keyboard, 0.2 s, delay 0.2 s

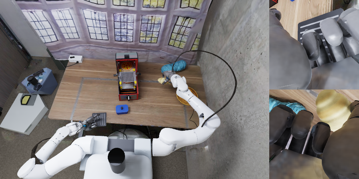R 281 1129 771, -1 100 1, -19 1 -98, 52, tips -50 -135 238, -48 -200 239, -15 -137 142, 7 -135 145, 23 -142 130. L -273 1270 486, 84 17 51, -15 99 -8, 54, tips -42 132 233, -41 198 234, -12 139 145, 10 140 147, 28 145 133. Camera 1350, 2 86 52, 100 -2 0

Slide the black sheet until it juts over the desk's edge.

R> d16 f7 s4 x44 L> z3
